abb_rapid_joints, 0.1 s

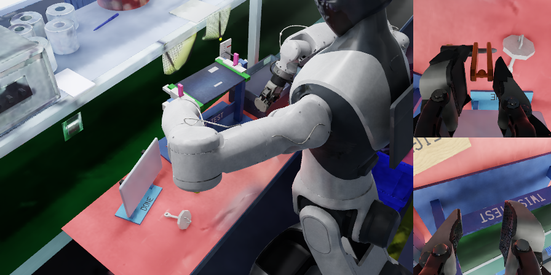R joints 3 -33 -10 -130 -124 -56 -15, 312 -85 198, 16 39 -91, 4 91 40, 36. L joints -53 -15 65 -122 143 -51 59, 242 319 193, -22 -11 -97, -35 94 -3, 21. Camera -311 890 1140, 49 -52 -69, -73 -69 0
T_ROB_R: MoveAbsJ [2.5,-32.6,-9.8,-129.6,-124.0,-56.2,-14.6], vmax, fine, tool0;
T_ROB_R: g_MoveTo 36.2;
T_ROB_L: MoveAbsJ [-53.3,-14.9,65.0,-122.3,142.6,-50.8,58.6], vmax, fine, tool0;
T_ROB_L: g_MoveTo 20.7;

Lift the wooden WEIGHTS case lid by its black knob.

T_ROB_R: MoveAbsJ [4.4,-34.5,-13.9,-130.5,-122.3,-56.8,-10.5], vmax, fine, tool0;
T_ROB_R: g_MoveTo 36.3;
T_ROB_L: MoveAbsJ [-57.9,-12.5,66.7,-125.5,145.8,-52.2,61.5], vmax, fine, tool0;
T_ROB_L: g_MoveTo 5.6;
